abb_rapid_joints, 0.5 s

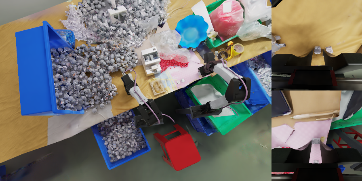R joints -3 101 57 -40 19 73, 303 -269 21, 9 -33 -94, -97 -23 -1, 31. L joints 22 92 46 -31 3 12, 244 325 16, 22 3 -97, 17 -99 1, 41. Camera 67 323 1117, 16 -2 -99, -16 -99 0
T_ROB_R: MoveAbsJ [-3.3,100.6,57.0,-39.9,18.6,72.6], vmax, fine, tool0;
T_ROB_R: g_MoveTo 31.3;
T_ROB_L: MoveAbsJ [22.1,92.2,46.1,-31.4,3.5,11.7], vmax, fine, tool0;
T_ROB_L: g_MoveTo 40.8;

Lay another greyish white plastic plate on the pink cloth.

T_ROB_R: g_MoveTo 20.6;
T_ROB_L: MoveAbsJ [22.2,92.2,46.5,-31.2,3.7,11.5], vmax, fine, tool0;
T_ROB_L: g_MoveTo 40.5;
